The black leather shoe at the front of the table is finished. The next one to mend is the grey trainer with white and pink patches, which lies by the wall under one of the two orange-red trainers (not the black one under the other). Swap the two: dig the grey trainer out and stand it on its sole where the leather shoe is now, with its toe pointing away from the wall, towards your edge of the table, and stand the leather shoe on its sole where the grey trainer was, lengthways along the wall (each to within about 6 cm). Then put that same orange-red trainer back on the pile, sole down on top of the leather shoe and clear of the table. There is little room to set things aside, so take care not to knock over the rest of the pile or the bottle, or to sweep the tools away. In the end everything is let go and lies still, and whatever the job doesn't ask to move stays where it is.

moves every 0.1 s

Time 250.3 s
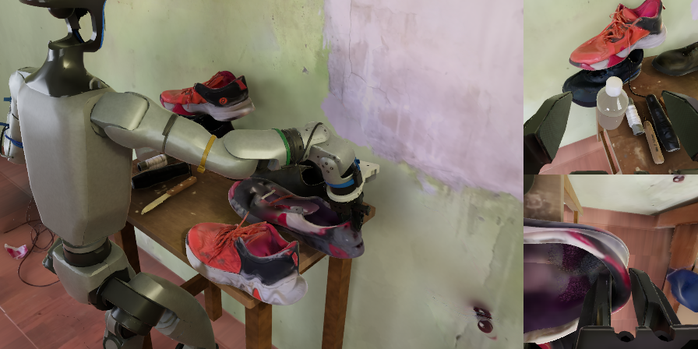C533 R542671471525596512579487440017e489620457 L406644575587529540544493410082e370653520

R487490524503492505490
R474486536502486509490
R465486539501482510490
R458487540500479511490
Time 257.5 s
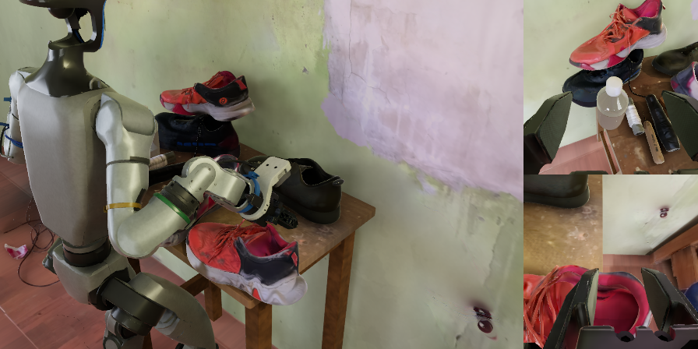C533 R510664464559571538567482428041e449642429 L406644575587529540544493410082e370653520

R479510448494523502500
R481510459495518502500
R489505476496509501500
R494503487497504501500
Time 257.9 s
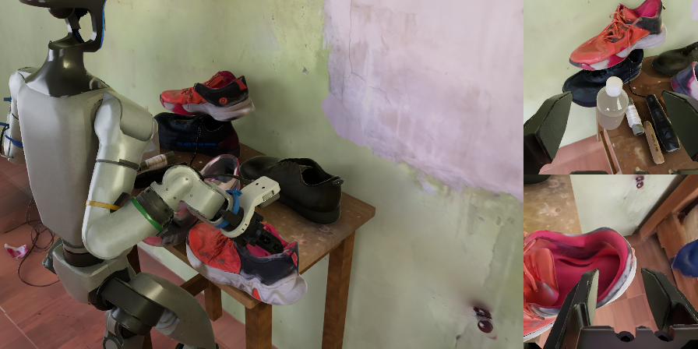C533 R505667453564573524553481418041e439642429 L406644575587529540544493410082e370653520

R498500494
R497501494
R497502494
R496502495
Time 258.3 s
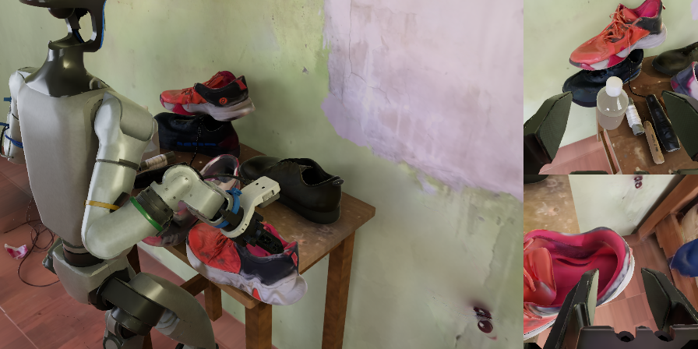C533 R505667452564574523553480418041e439642429 L406644575587529540544493410082e370653520

R497501496
R498501498
R499501499
hold
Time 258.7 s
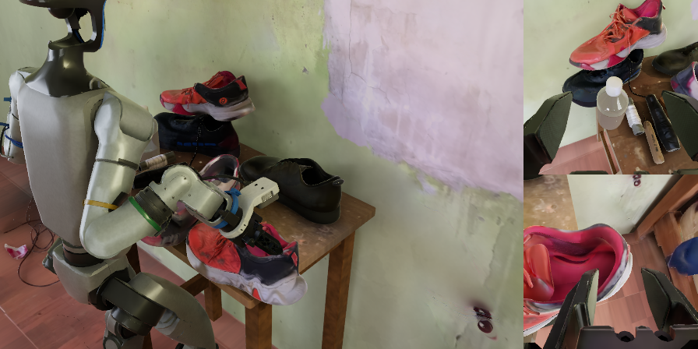C533 R504667452564574522553479418041e439642429 L406644575587529540544493410082e370653520

hold
hold
hold
R505508502
R511515503
